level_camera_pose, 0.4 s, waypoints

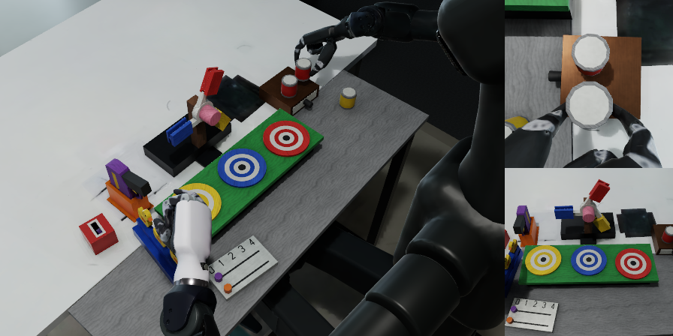R 137 952 1090, -27 91 -30, -74 0 67, 39, tips 12 93 170, 12 149 186, -2 93 119, -22 96 123, -41 100 123. L -151 813 557, -57 48 67, 52 -41 75, 52, tips 31 97 166, 32 169 174, 30 105 106, 50 108 102, 68 113 99. Camera 1036, 0 78 62, 100 0 0
R534738522473591470426500567039t500500500i500500500m500500500r500500500l500500500 L462703389443548567552459575052t500500500i500500500m500500500r500500500l500500500

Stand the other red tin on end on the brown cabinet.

R532740523473591468427503568024 L462703389442548566552459575056
